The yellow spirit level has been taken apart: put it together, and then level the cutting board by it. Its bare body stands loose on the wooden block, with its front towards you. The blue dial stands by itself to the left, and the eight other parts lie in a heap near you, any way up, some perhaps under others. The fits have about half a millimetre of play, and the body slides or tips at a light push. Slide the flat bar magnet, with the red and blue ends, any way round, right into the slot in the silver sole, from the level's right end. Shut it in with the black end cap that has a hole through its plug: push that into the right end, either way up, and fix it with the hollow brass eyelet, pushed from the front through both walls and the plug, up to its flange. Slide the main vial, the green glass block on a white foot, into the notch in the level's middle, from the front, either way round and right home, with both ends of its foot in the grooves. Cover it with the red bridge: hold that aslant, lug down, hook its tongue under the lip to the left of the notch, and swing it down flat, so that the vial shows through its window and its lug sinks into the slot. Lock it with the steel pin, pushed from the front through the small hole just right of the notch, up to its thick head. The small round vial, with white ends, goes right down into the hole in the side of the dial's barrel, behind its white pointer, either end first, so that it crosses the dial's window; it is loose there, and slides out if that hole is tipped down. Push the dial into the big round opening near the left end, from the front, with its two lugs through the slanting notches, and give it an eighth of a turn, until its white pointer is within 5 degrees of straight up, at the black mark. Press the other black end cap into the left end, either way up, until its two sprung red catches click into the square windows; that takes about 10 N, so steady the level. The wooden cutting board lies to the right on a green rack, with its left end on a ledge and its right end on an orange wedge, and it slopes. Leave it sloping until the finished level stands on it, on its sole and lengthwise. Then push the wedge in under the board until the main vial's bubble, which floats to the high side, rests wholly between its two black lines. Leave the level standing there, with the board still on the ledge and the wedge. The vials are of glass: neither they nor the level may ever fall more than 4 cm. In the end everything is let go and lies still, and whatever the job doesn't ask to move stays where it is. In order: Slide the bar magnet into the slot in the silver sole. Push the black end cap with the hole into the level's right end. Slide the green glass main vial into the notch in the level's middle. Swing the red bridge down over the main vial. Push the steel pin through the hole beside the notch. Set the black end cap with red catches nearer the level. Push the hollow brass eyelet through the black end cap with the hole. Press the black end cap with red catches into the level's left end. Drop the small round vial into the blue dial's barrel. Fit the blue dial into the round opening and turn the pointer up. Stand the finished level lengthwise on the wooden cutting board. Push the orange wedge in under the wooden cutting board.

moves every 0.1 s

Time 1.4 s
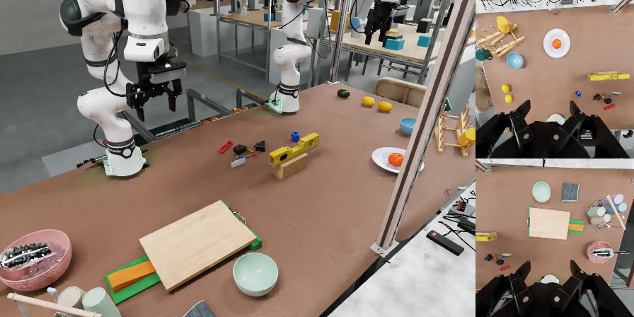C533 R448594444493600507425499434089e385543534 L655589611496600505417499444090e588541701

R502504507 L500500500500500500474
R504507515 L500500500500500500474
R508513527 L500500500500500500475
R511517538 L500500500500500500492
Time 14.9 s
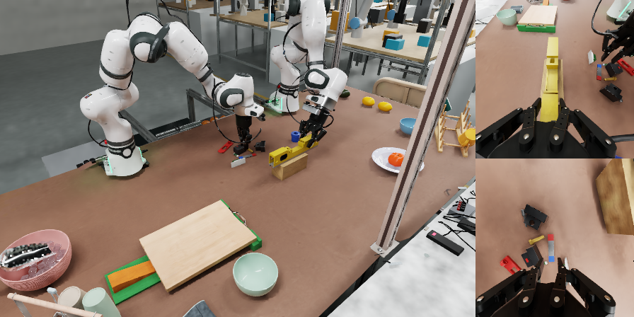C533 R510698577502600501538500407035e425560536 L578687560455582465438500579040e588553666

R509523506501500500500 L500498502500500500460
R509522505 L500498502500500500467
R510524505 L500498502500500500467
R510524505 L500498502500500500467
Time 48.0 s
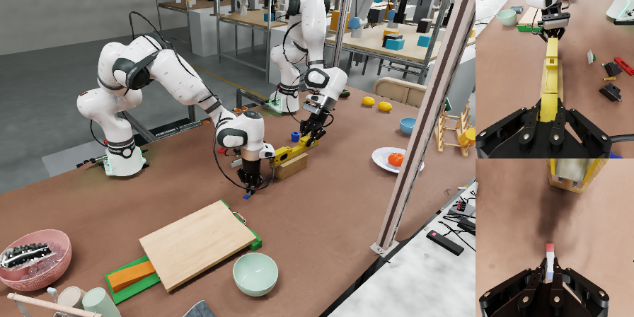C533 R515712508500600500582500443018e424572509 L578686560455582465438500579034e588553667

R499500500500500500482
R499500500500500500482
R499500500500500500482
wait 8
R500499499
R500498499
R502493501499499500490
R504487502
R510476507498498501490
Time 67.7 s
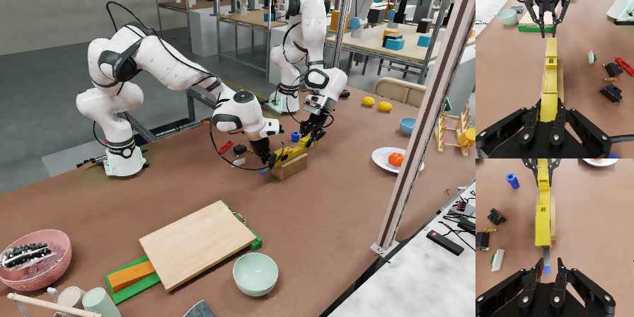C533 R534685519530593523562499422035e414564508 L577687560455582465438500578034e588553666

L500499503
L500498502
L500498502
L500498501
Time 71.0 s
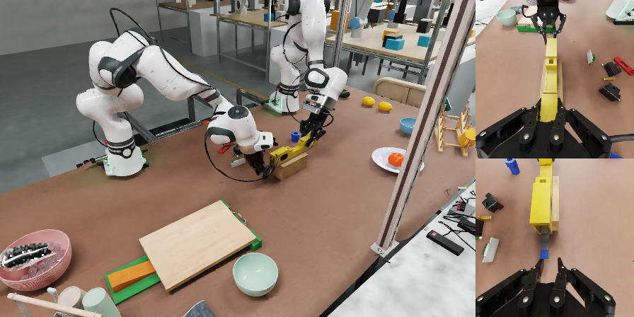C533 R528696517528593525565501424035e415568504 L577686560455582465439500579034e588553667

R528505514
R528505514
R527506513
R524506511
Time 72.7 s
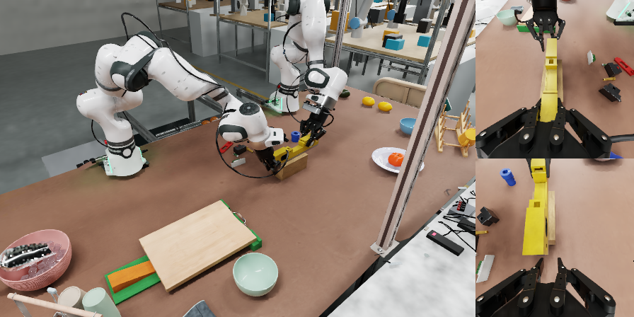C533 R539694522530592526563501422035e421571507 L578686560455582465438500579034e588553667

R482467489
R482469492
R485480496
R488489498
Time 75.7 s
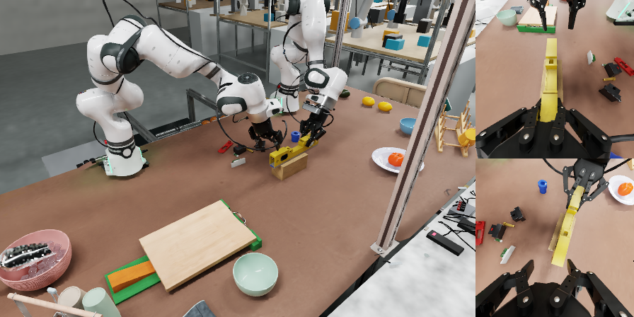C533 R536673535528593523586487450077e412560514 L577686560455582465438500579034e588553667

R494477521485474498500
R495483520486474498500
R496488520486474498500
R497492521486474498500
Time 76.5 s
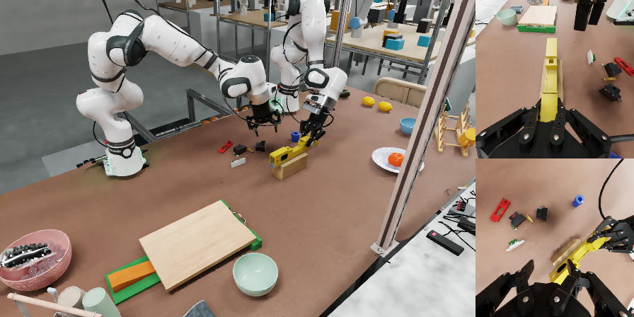C533 R534667554522596517597477504077e413557521 L577686560455582465438500579034e588553667

R504494520487474497500
R505497520487474498500
R506500521488474499500
R507504522488474499500
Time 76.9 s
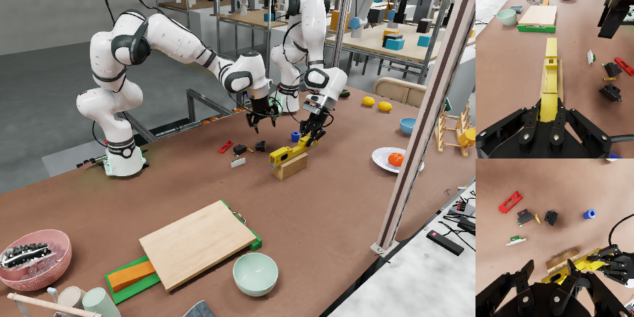C533 R533667563520597512592477532077e415557524 L577687560455582465438500579034e588553667

R509507522489473499500
R510511522490473499500
R511514522491473500500
R512517523492474500500
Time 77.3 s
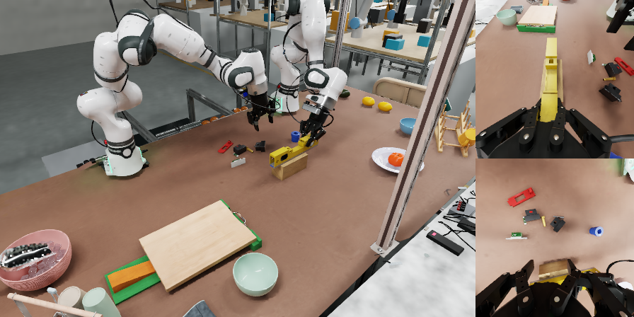C533 R533669572518598508579481558077e419558526 L577687560455582465438500579034e588553667

R513518523492474500500
R514524524492474500500
R514528524492474500500
R514535525492473501500
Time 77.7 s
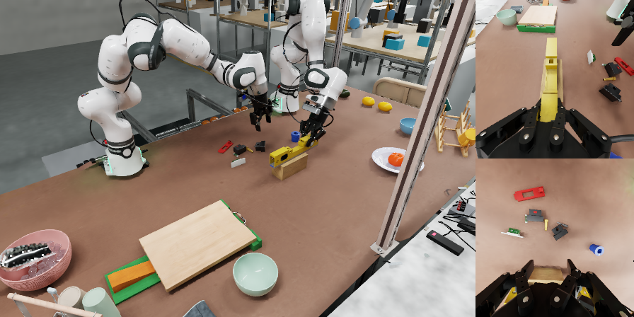C533 R533673580517598505563485576077e424561527 L577687560455582465438500579034e588553667

R514539525492473501500
R514541524492474502500
R514539521493477501500
R514532516494482501500
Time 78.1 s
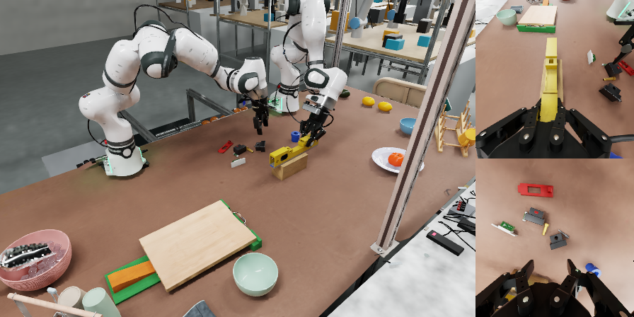C533 R533684590514599503538492592077e432569529 L577687560455582465438500579034e588553667

R514528511495485500500
R514523507495487500500
R513520505495488500500
R512518504495490500500
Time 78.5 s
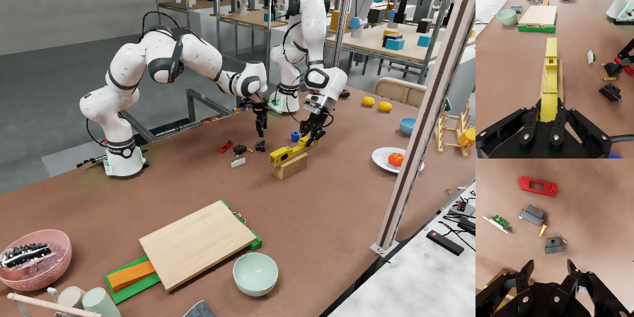C533 R534689594513599502526495596077e436573531 L577687560455582465438500579034e588553667

R512517503496492500500
R512515500496494499500
R512515499496495499500
R511515499496495499500
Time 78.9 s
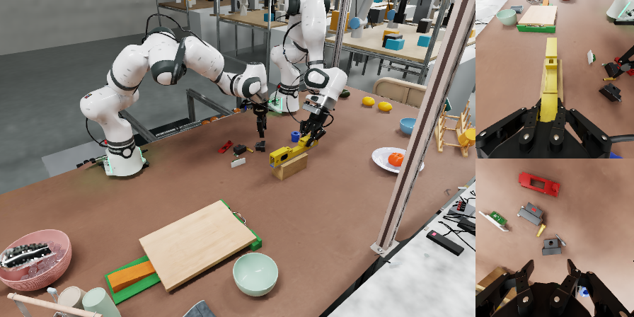C533 R534691596513599501520496598077e438575532 L577687560455582465438500579034e588553667

R511516500496494500500
R511515500496495500500
R511513498497496500500
R511511496497498499500
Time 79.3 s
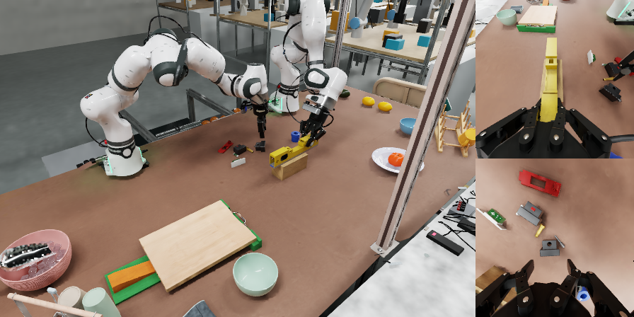C533 R534693598512599501516497599077e439576533 L577687560455582465438500579034e588553667

R511510494497499499500
R510509494497499499500
R510509494497499499500
R509508496
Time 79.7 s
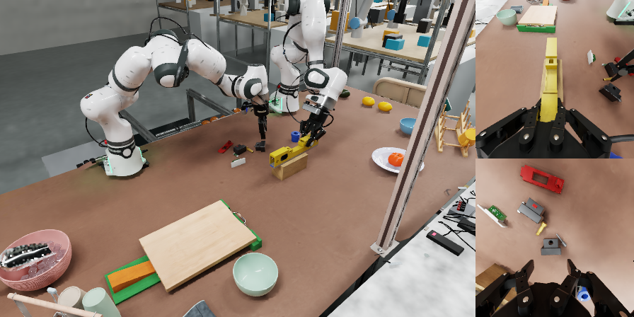C533 R535694597513599499515499599077e440578533 L577687560455582465438500579034e588553667

R506507499
R503504500
hold
R500498500
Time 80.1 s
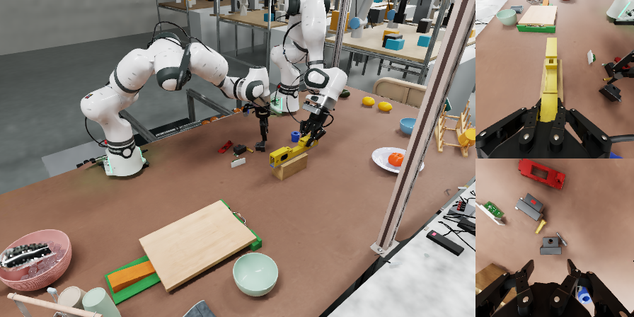C533 R537696597513599499514500599077e442580533 L577687560455582465438500579034e588553667

R499497499
R499497499
R498497499
R498497499
R498497499
R498497499
R498497499
R498497499
R497501499
R496506499
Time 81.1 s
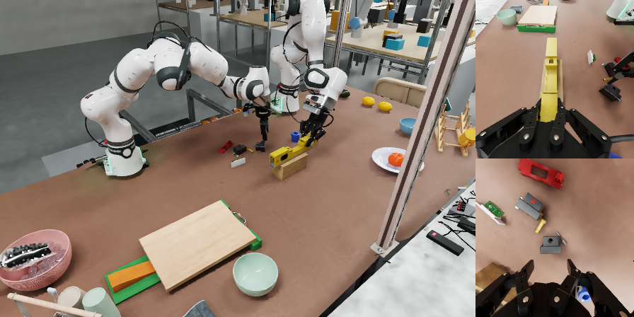C533 R537696597513599498515500599077e442580533 L577687560455582465438500579034e588553667

R493516499
R492524499
R493523500
R496525502
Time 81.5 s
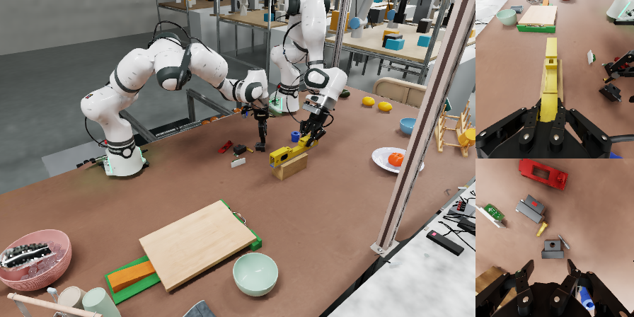C533 R535699595512599496515502599077e442580533 L577687560455582465438500579034e588553667

R499524504
R500524505503500499500
R501524506503500499500
R502523506503499499500
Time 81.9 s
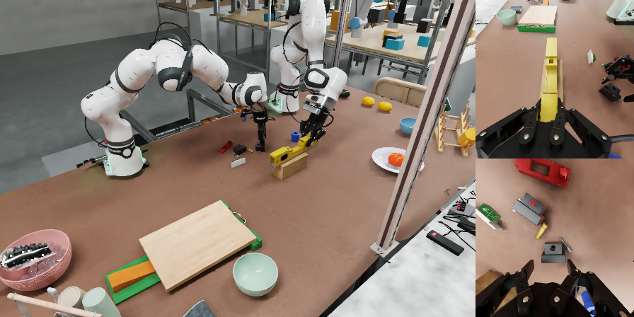C533 R534704595513599495515503599077e443581534 L577687560455582465438500579034e588553667

R502522506503499500500
R503519506504499500500
R504518506504500500500
R505518506504500499500
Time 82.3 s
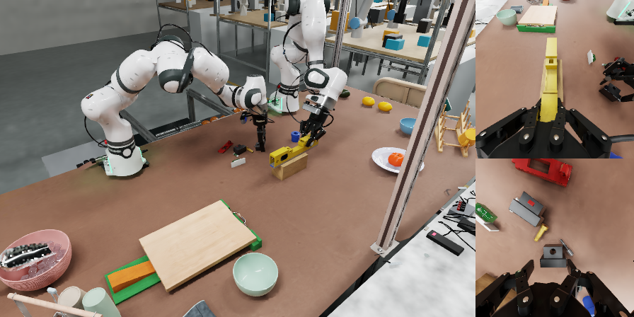C533 R534706595513599495515503599077e444583534 L577687560455582465438500579034e588553667

R506517506503500499500
R506516506503500499500
R505514507503499500500
R506512507503499500500
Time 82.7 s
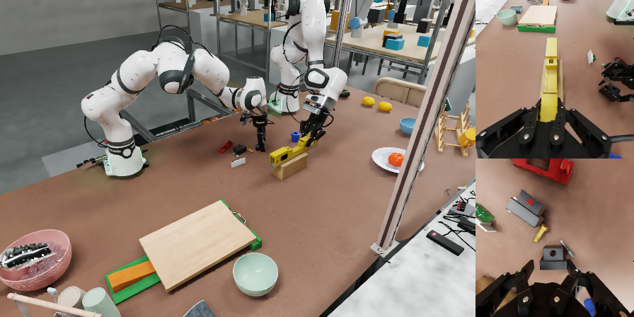C533 R534708595513599495515503599077e444584534 L577687560455582465438500579034e588553667

R506510507503499499500
R506510506503499499500
R506510506503500500500
R505510505
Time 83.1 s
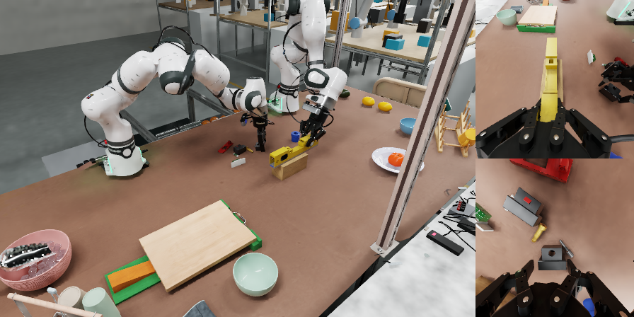C533 R534709596513599497515501599077e445585534 L577687560455582465438500579034e588553667

R504508504
R502504503
R501501501
R500498500
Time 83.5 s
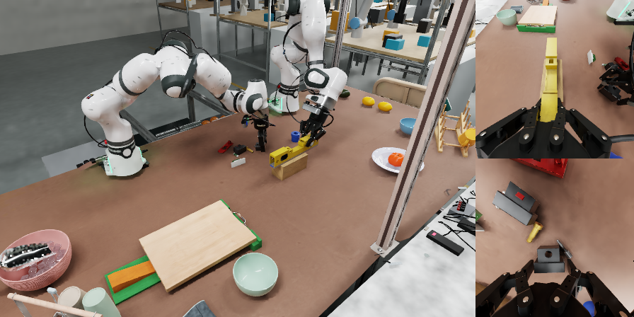C533 R535712597513599499516499599077e446587534 L577687560455582465438500579034e588553667

R500497499
R499497499
R499497499
R498497498
R498497498
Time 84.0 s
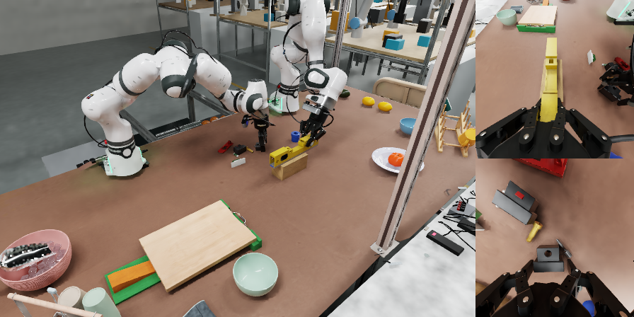C533 R536711597513599499516499599077e446587534 L577687560455582465438500579034e588553667

R498497498
R498497498
R498497498
R498498498500500500460
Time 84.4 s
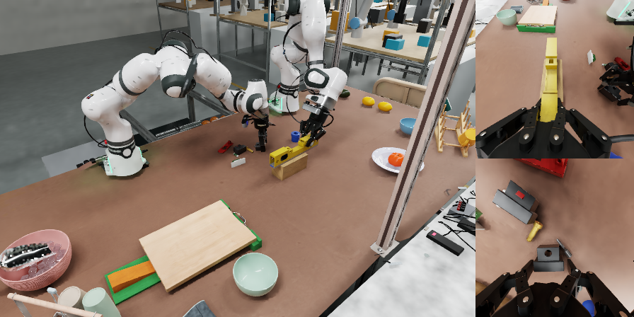C533 R536711597513599498515500599077e446587534 L577687560455582465438500579034e588553667

R498498499500500500460
R497499499500500500460
R497500499500500500460
R497500499500500500460
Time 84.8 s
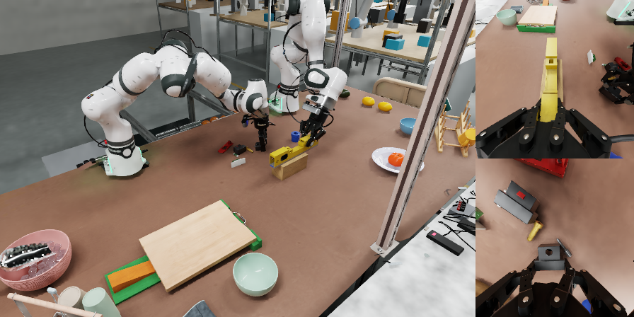C533 R536711597513599498515500599062e446587534 L577687560455582465438500579034e588553667

R498500499500500500460
R498500499
hold
hold
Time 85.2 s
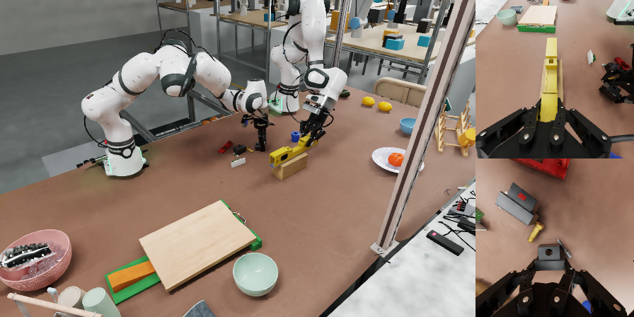C533 R535711597513599498515500599062e446586534 L577687560455582465438500579034e588553667

hold
R501498500
R501496500
R501488501
R500481501
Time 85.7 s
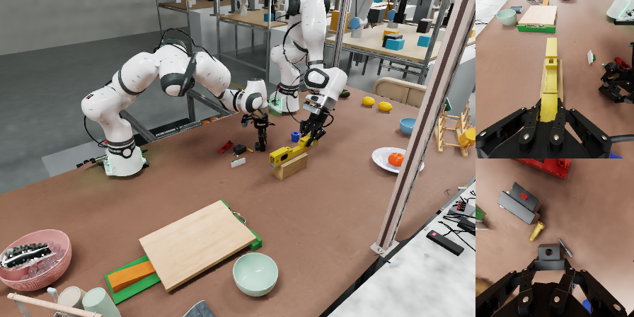C533 R536710596514599498515500599062e445585534 L577687560455582465438500579034e588553667

R499472502
R497466502
R496468501
R494473500
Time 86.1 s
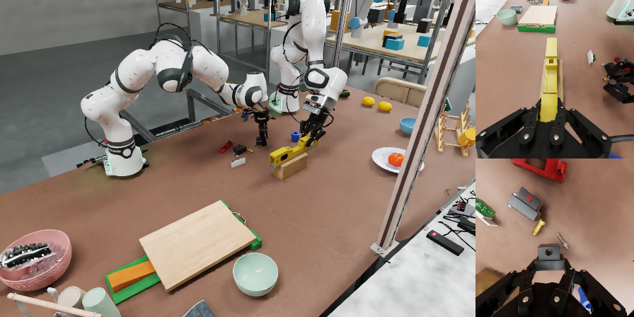C533 R537702596516599498515499599062e443582533 L577687560455582465438500579034e588553667

R494483500
R494492501500500503490
R495497502500500503490
R495499503501500503490
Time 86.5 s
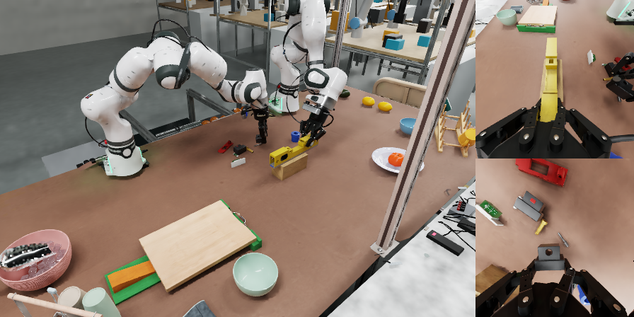C533 R536699596516599497515500599062e441579533 L577687560455582465438500579034e588553667

R496499503501500503490
R497498502501500503490
R498498502
R500498502
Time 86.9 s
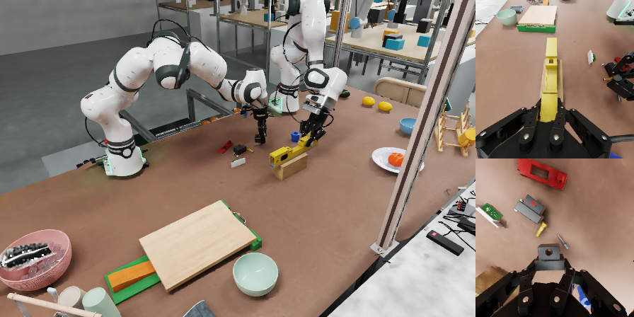C533 R535698596514599498515500599062e441579533 L577687560455582465438500579034e588553667

R501499502
R502500501
R503500501
R503500501
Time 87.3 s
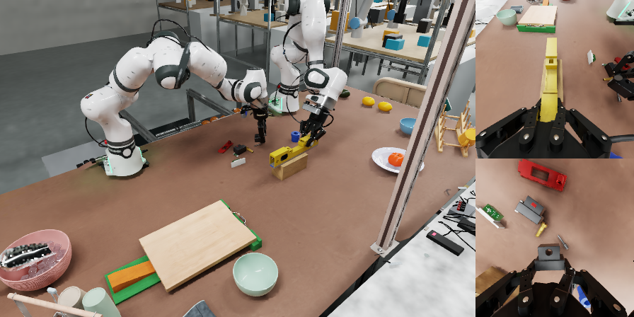C533 R535698596513599498515500599062e441579533 L577687560455582465438500579034e588553667

R503500501
R502501501
R501502502
R500502502
R500502502
R499499502500503499490
R498495502501505497490
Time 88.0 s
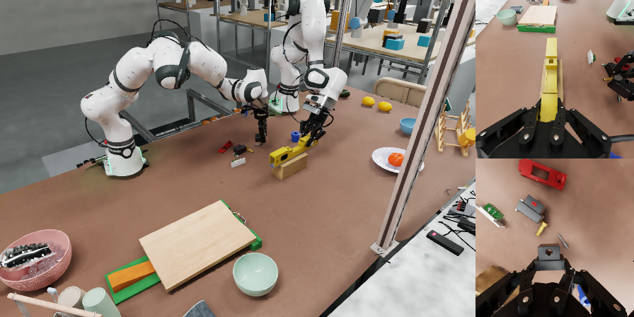C533 R535698596514599498515500599062e441578533 L577687560455582465438500579034e588553667

R495486501501511493490
R493477500502516489490
R489468497501520485490
R486462492499522482490
